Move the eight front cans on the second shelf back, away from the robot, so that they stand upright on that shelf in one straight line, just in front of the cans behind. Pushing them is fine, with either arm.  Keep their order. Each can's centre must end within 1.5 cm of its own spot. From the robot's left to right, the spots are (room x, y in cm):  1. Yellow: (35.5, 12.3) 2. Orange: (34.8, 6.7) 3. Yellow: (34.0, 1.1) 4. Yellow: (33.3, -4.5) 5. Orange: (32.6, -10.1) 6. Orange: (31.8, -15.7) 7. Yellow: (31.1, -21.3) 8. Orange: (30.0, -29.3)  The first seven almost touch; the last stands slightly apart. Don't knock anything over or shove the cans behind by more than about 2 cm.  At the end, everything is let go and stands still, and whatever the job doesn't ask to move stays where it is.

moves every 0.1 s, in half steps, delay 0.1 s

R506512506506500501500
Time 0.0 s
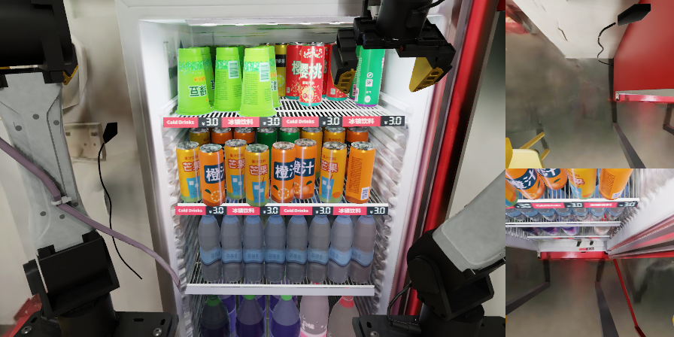C523 R550521377502588547600499497094 L404520398498588547600502501094

R512522511513500501500
R515542519517498501489
R518556524520496501489
R515554519516496499494
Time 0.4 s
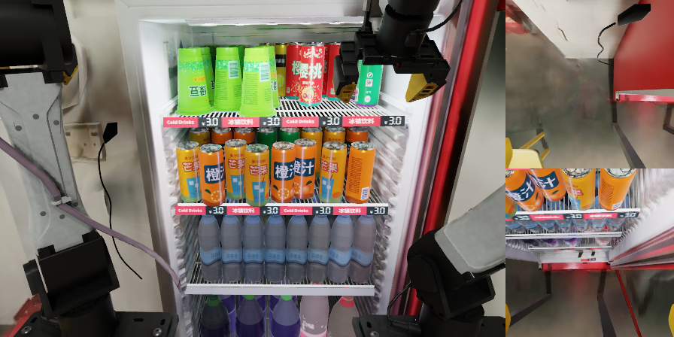C523 R551527381501584554600501495087 L404520398498588547600502501094

R515558519515494497490
R515560526518494498491
R516556523515494497500
R514560522514494496491
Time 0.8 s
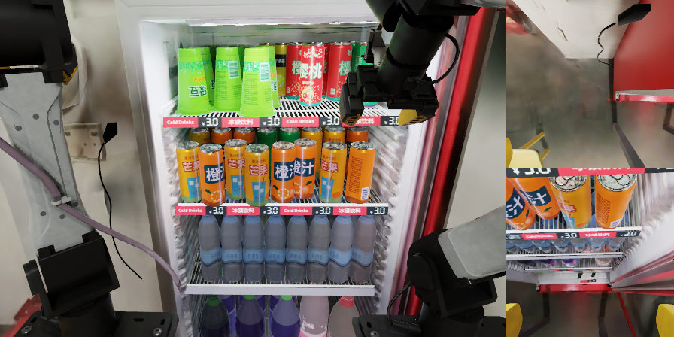C523 R554538386501578563600502496075 L404520398498588547600502501094

R513562527518494498491
R514556522515494497495
R514560522515494497491
R513562527519494497491
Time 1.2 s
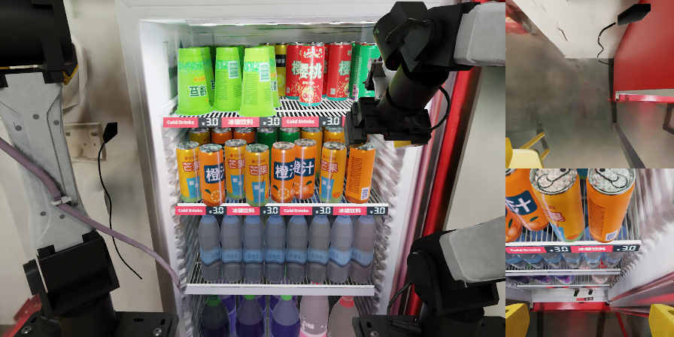C523 R556548391502571570600501496065 L404520398498588547600502501094

R512558521515494497495
R512564518511494498491
R511564524509494499491
R511574524507494500500
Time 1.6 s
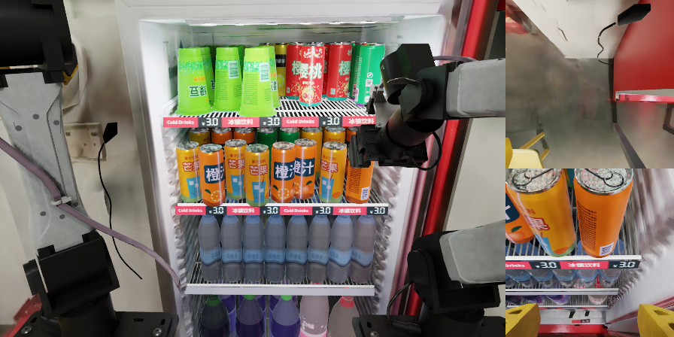C523 R559559396502563578600500497052 L404520398498588547600502501094

R504554514504494499500
R506560513504494499491
R508560523514494500491
R512558521514494500500
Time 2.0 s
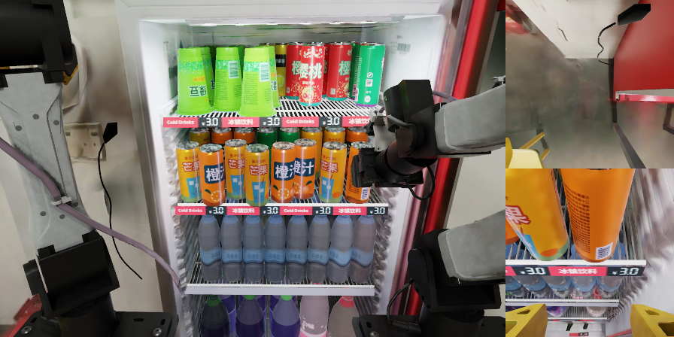C523 R561568400502557582600500498044 L404520398498588547600502501094

R508572516507494500493
R506568520509494499493
R504560521510494501500
R503550508
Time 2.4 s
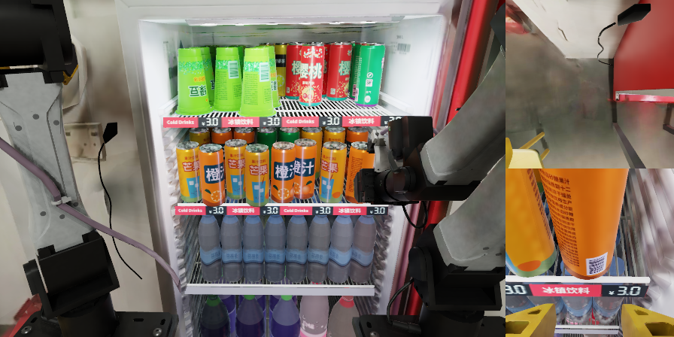C523 R563578406501548588600500499036 L404520398498588547600502501094

R501542509500496500500
R499524517506496501500
R499526517503496501500
R501526512501498502500
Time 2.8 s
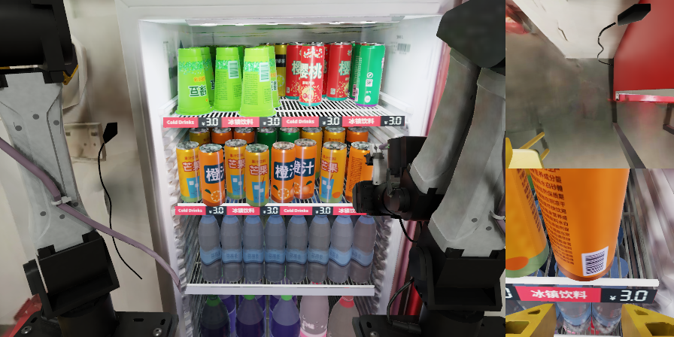C523 R564584408500545589600500500036 L404520398498588547600502501094

R499518510
R499512506501498502500
R499504510504498499500
R498500516507498500500
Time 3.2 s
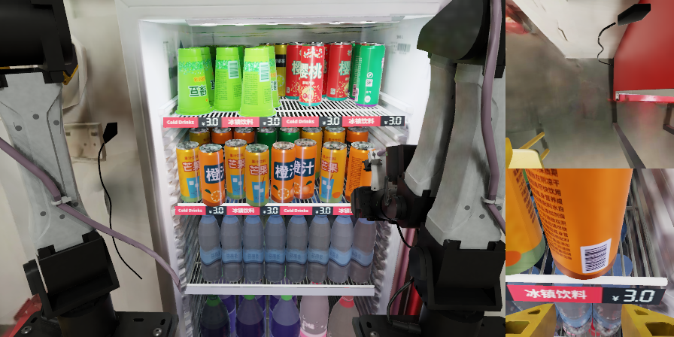C523 R564587410500544590600500500036 L404520398498588547600502501094

R498502516506500501500
R498500516
R497494514
R498490516
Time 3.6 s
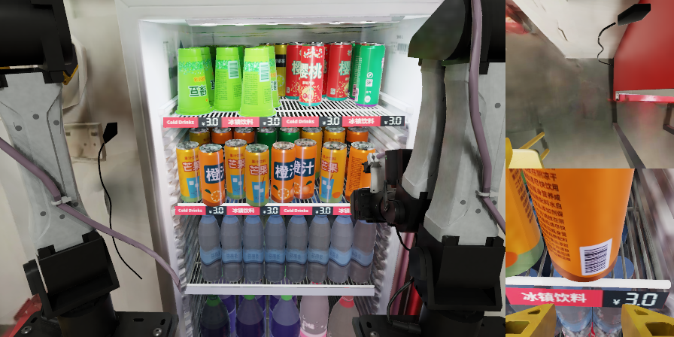C523 R564588411500543590600500500036 L404520398498588547600502501094

R501488516506500501500
R501488516506500501500
R498488516506500501500
R498486516506500501500
R501486516506500501500
R501486516506500501500
R498486516507500500500
R498486516507500500500
R500488514
R502490513
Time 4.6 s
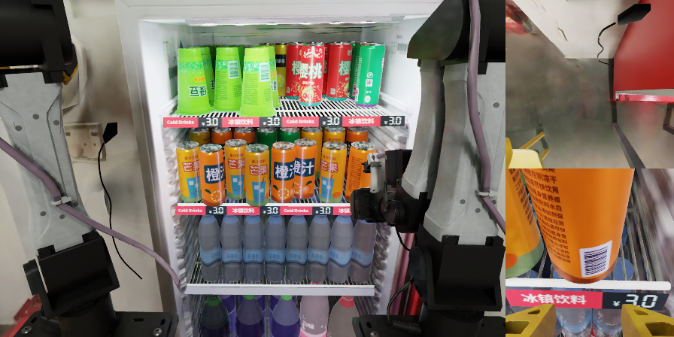C523 R564588411500542591600500500036 L404520398498588547600502501094

R500490514
R500490514
R499490513
R500488514
R500488514
R500488514
R500488514
R500488514
R492488527505500504500
R486486541505500504500
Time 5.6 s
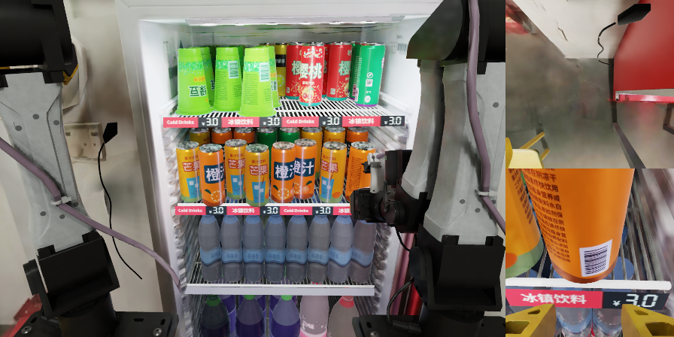C523 R564588411500542591600500500036 L404520398498588547600502501094

R486484562508502504500
R494484574511504502500
R515496577507508503500
R530502574504512502500
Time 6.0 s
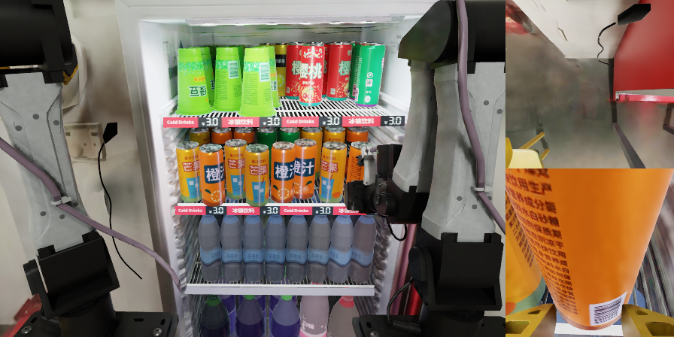C523 R563587420499539592600502500036 L404520398498588547600502501094

R534500576504512502500
R536500575503514501500
R535496573504512502500
R532494570506512501500
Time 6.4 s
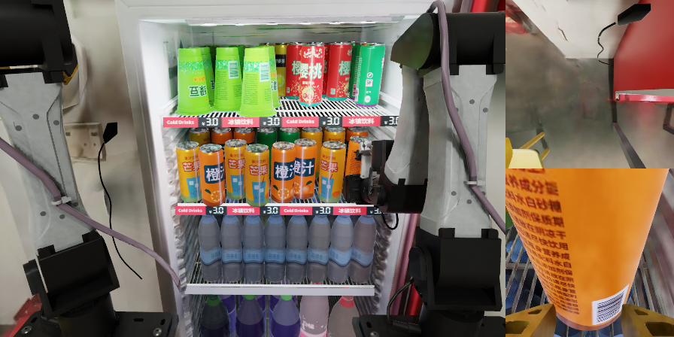C523 R565588432502538592600502497036 L404520398498588547600502501094

R528494553504510502500
R524494539503510501500
R516478506507508500500
R510460483512506499500
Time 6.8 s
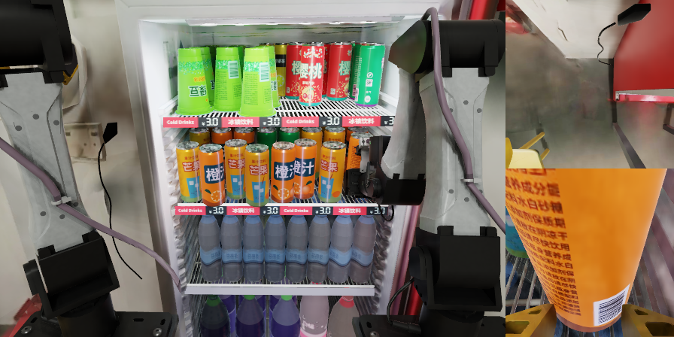C523 R568588438504537593600502495036 L404520398498588547600502501094

R505462451510504501500
R500468425507504500500
R496478423
R485486423503500501500
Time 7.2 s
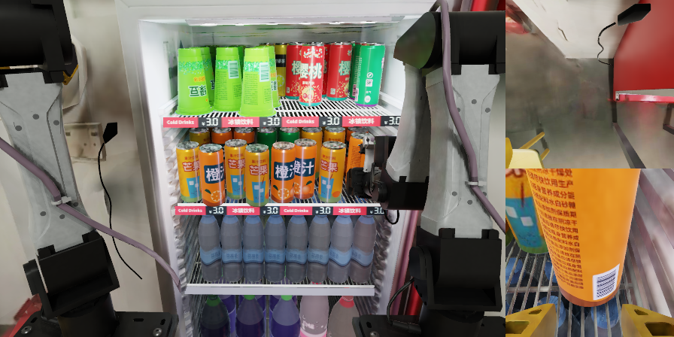C523 R568584431505534594600502494036 L404520398498588547600502501094

R475486423503498501500
R468486427501496502500
R447488449502494503500
R436490469504494502500
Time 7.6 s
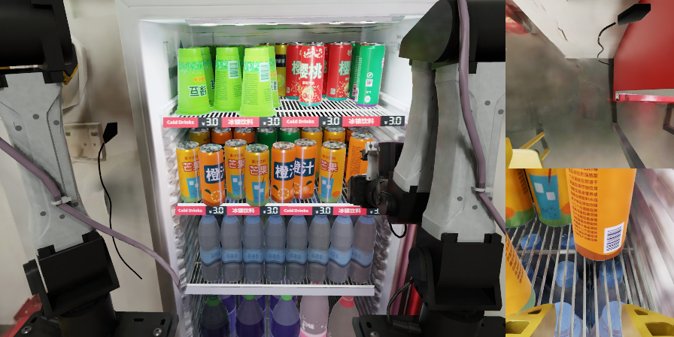C523 R563583419503534594600502497036 L404520398498588547600502501094

R432496478502494503500
R457498483
R473504482498502501500
R481510479498502501500
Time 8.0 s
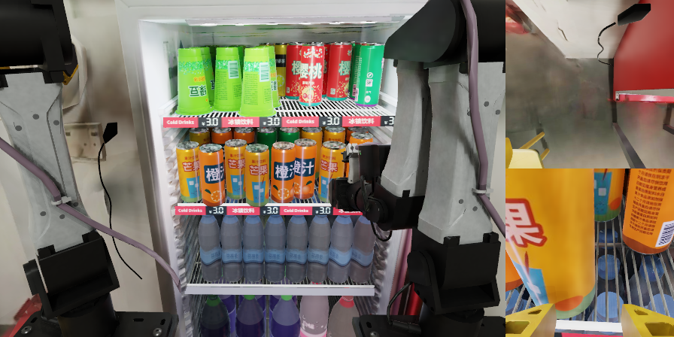C523 R552583416496533594600502503036 L404520398498588547600502501094

R481514479496502501500
R484520480493502500500
R488522479493502500500
R491524479492502498500
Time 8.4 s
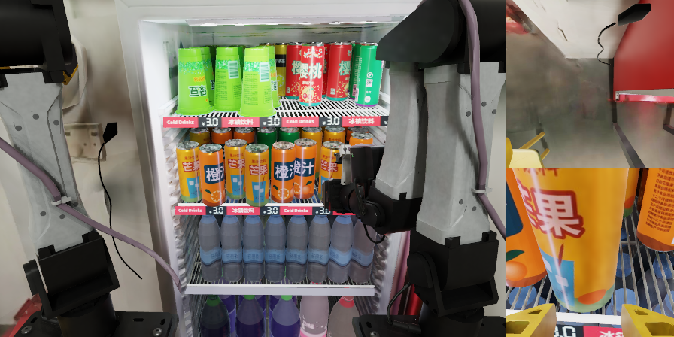C523 R548583414495533594600503504036 L404520398498588547600502501094

R495520482494502499500
R500514493
R504516499495502496500
R506514506495500496500
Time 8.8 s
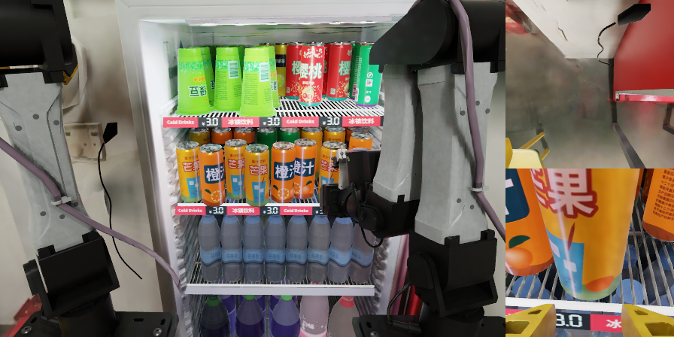C523 R547585413495534594600502504036 L404520398498588547600502501094

R504508507
R500504507
R500500507
R501498509
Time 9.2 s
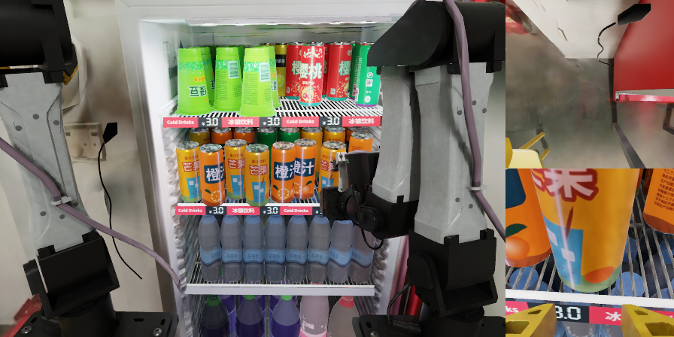C523 R547586413495536593600501505036 L404520398498588547600502501094

R501498509
R501498509
R501498509
R501498509
R501498509
R501498509
R501498509
R501498509
R501498509
R502502521499500496500
R503506534498498494500
R502506554499494496500
R500504565501492497500
R499502570500490500500
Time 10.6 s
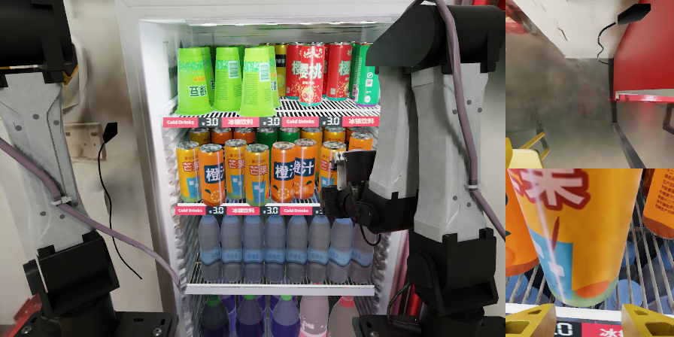C523 R548588418496538592600499504036 L404520398498588547600502501094

R500498572500490500500
R505496576502492499500
R508494577504492499500
R506494573504492499500
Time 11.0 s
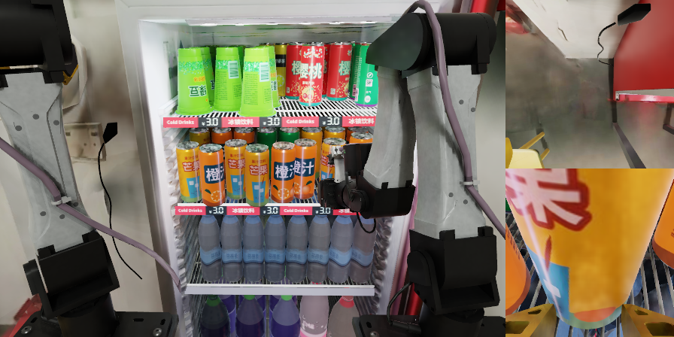C523 R549589429493539592600500508036 L404520398498588547600502501094

R505496569502492499500
R503496555502494499500
R503496541
R504478507507496500500
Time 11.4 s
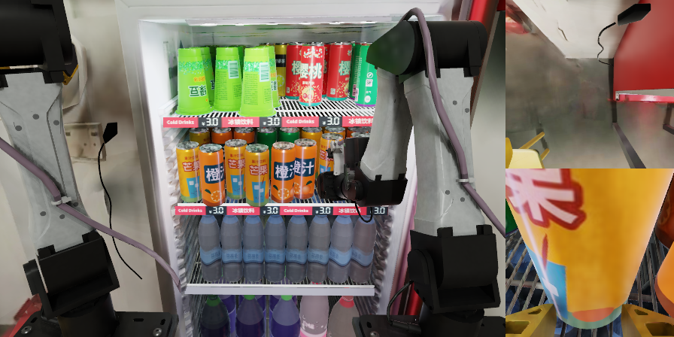C523 R550589438491539592599500510036 L404520398498588547600502501094

R506460484512496499500
R495460453510496501500
R484464429507494500500
R477474426506494501500
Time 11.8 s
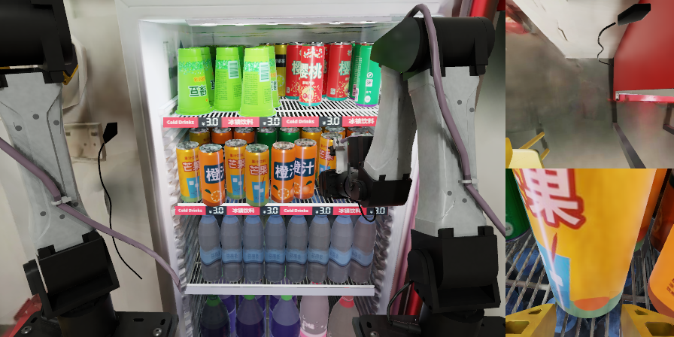C523 R551586435490536593599499511036 L404520398498588547600502501094

R455484434503494501500
R443490444501494502500
R444490453
R466490467503502505500
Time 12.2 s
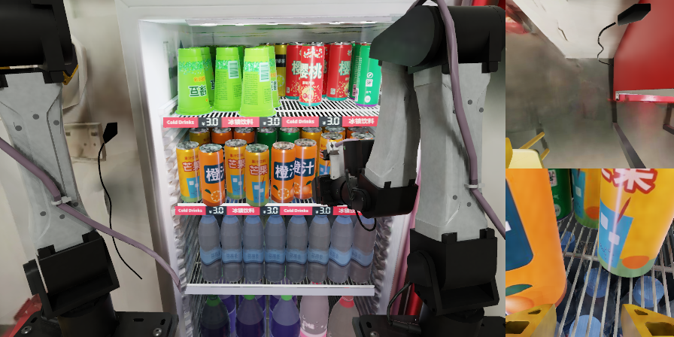C523 R542585424484536592598499518036 L404520398498588547600502501094

R477496477502504503500
R482502481499504503500
R479508480
R482510481496504501500
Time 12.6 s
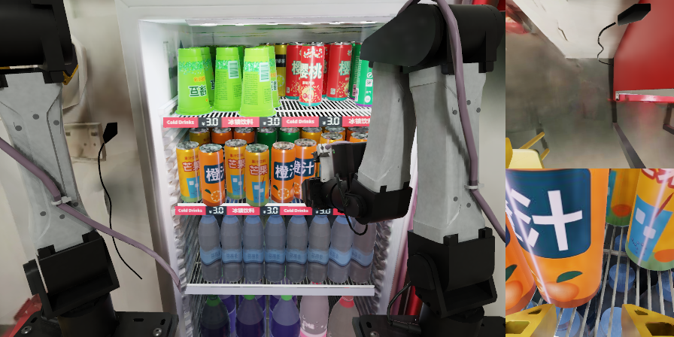C523 R537584421482534592598500519036 L404520398498588547600502501094

R488514482494504499500
R492516484494504499500
R497514492
R500516500
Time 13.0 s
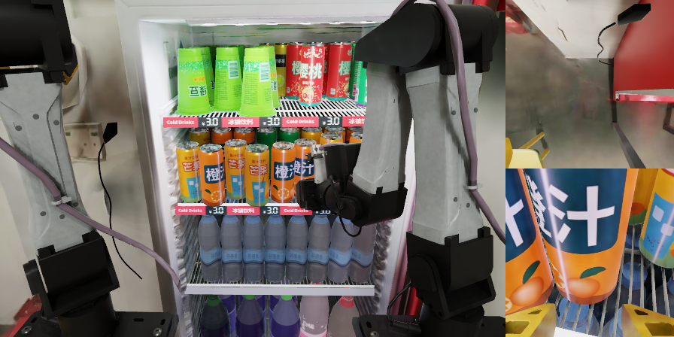C523 R534584420482535592598500519036 L404520398498588547600502501094

R499516506
R498510508498500501500
R497502509
R496494512
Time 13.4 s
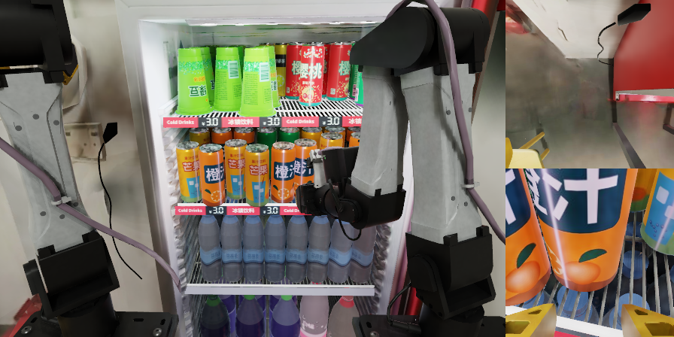C523 R534587419483538591598500518036 L404520398498588547600502501094

R495492511
R495492511
R495492511
R495492511
R494492509
R494492509
R496494508
R496494508
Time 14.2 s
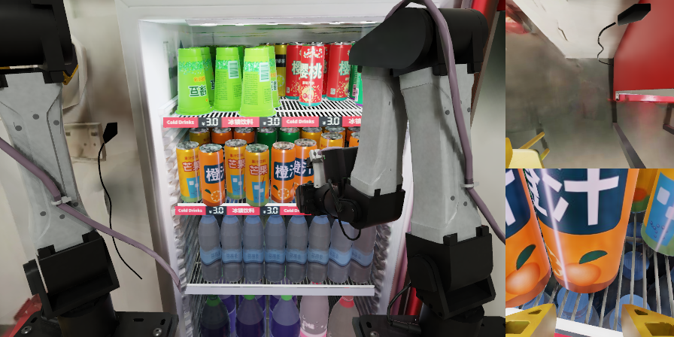C523 R534587420483537591598500518036 L404520398498588547600502501094

R496494508
R496494508
R497496507
R497496507
R496496505
R498496504
R498496504
R498498504
R498496504
R498496504
R498496504
R498496504
R498496504
R498498504
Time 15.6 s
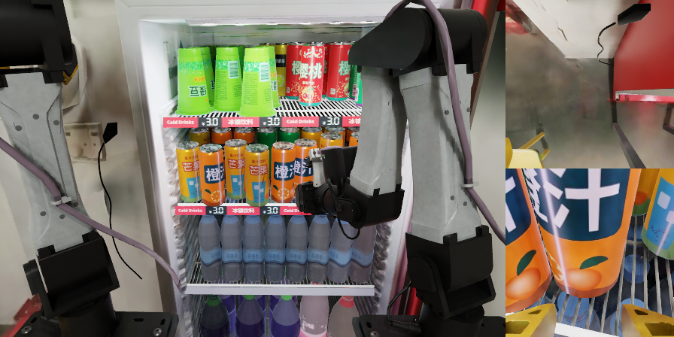C523 R534587420483537592598500518036 L404520398498588547600502501094

hold
hold
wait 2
R493504504498504501500
R488506511497508499500
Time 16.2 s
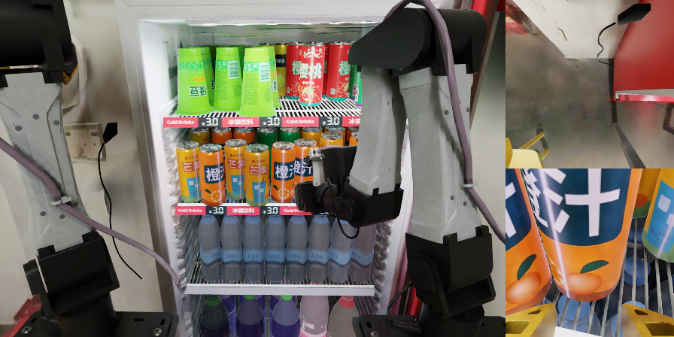C523 R534587421483536592598500518036 L404520398498588547600502501094

R492508534497508499500
R500508553498506497500
R515506565
R523504567
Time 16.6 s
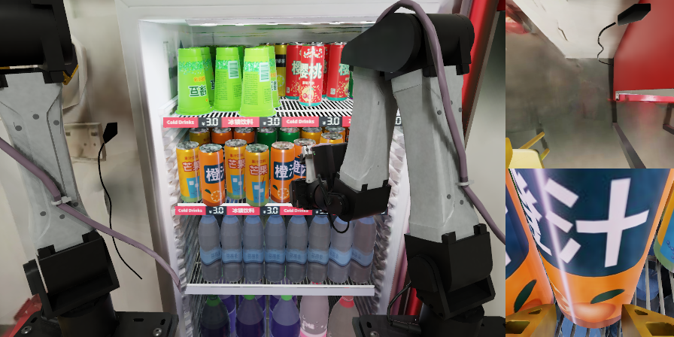C523 R531588427485537591599501516035 L404520398498588547600502501094

R526502564
R527502562
R522504543
R517504529
